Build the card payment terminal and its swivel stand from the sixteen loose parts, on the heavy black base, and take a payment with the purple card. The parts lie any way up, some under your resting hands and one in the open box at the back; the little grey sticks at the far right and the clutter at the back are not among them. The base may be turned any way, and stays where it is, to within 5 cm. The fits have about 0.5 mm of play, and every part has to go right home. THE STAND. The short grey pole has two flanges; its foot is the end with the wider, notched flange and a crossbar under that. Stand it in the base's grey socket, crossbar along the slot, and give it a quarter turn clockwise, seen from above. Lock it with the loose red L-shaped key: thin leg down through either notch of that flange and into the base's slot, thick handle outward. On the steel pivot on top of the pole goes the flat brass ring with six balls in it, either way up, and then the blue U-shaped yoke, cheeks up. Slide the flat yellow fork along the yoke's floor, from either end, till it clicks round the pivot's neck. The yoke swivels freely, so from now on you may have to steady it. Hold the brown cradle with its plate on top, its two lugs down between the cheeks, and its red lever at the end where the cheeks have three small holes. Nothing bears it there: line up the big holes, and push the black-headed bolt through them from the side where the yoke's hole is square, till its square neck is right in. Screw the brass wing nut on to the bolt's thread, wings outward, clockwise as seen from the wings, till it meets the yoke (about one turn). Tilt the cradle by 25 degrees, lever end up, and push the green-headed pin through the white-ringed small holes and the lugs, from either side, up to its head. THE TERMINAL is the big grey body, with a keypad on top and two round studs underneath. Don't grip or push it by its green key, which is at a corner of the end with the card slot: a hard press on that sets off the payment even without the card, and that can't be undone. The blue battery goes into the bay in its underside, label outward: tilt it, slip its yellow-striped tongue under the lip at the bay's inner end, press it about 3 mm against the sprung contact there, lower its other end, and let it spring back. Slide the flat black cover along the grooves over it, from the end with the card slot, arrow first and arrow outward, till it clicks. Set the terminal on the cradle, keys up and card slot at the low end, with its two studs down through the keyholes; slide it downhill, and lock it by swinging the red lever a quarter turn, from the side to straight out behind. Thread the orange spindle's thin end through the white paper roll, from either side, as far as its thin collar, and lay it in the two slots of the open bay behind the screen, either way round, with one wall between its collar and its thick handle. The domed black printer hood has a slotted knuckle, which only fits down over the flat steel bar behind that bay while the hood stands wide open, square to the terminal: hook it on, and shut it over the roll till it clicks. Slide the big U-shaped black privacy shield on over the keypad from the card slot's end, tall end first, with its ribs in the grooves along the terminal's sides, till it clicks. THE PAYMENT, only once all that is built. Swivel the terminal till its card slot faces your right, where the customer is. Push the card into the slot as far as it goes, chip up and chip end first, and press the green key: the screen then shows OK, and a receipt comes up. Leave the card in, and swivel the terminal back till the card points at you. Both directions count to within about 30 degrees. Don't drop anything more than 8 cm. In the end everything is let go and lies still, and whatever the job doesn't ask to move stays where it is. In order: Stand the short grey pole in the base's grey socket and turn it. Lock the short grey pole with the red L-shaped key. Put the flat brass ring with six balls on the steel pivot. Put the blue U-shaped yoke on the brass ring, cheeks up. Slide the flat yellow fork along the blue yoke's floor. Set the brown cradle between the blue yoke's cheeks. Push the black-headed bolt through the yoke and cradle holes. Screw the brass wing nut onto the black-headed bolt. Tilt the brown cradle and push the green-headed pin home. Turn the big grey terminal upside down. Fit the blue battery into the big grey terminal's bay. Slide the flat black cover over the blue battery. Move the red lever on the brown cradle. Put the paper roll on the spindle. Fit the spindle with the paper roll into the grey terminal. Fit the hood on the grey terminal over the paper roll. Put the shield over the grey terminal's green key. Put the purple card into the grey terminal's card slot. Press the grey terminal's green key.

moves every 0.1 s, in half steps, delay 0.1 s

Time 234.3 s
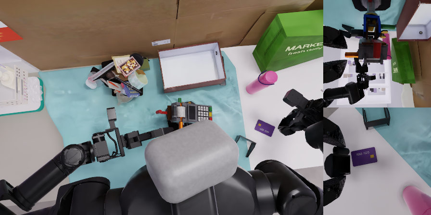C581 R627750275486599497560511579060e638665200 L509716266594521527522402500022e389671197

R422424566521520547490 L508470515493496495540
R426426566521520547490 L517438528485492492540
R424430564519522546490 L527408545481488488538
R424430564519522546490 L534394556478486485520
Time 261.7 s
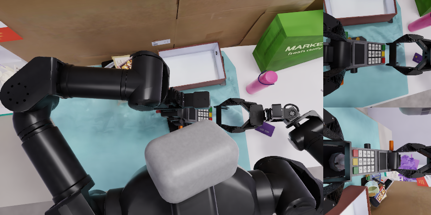C581 R554736281404528504504501600080e641669216 L521716282535594497495499400054e426633279

R498496500
R498496500
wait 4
R490496501
R480492502
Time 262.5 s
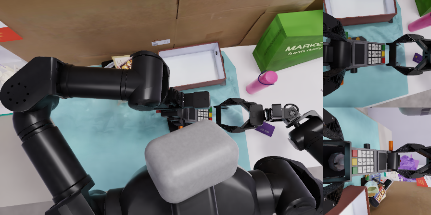C581 R554735281404528503504500600080e641669216 L521716282535594497495499400054e426633279

R486494502
R496498502
hold
hold
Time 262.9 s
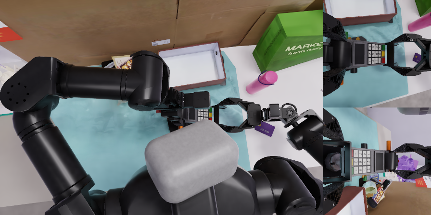C581 R552734281404528503503500600080e641669216 L521716282535594497495499400054e426633279

R498500502
R494498501
R492494501
R494496499
R496498500
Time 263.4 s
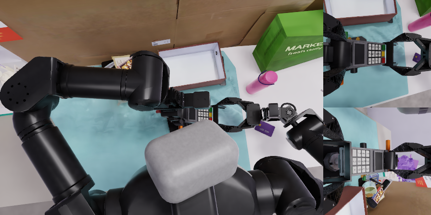C581 R551734281404528503503500600080e641669216 L521716282535594497495499400054e426633279

R494498499
R494496501
R496496500
R494496499
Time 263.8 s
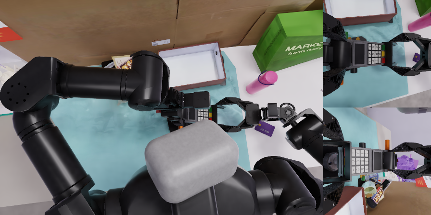C581 R550733281404528503504500600080e641668216 L521716282535594497495499400054e426633279

R492494501
R492494501
R496496500
R498496500
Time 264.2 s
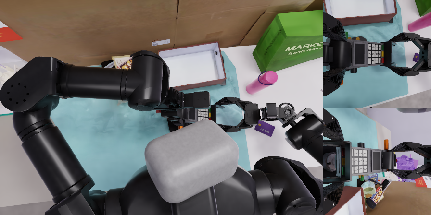C581 R549733281404528503504500600080e641668217 L521716282535594497495499400054e426633279

hold
hold
hold
R488492501
R478488501
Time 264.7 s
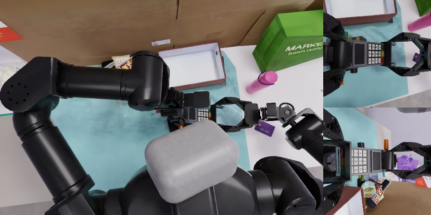C581 R548733281404528503504500600080e641668217 L521716282535594497495499400054e426633279

R474486501
R474486501
R474486501
R472486501
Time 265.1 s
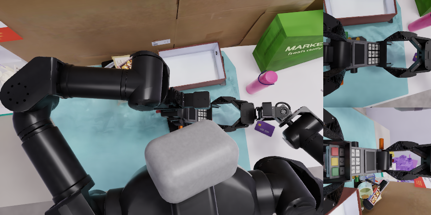C581 R543730282404528503504500600080e642667218 L521716282535594497495499400054e426633279

R472486499
R474488499
R474488499
R474488501
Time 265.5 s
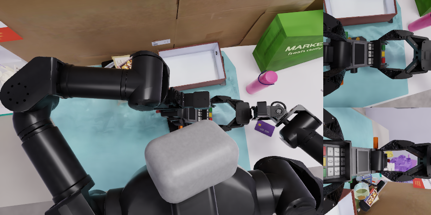C581 R538727282404528503504500600080e642667219 L521716282535594497495499400054e426633279

R484492500
R494498499e496508496
Re497508494
hold
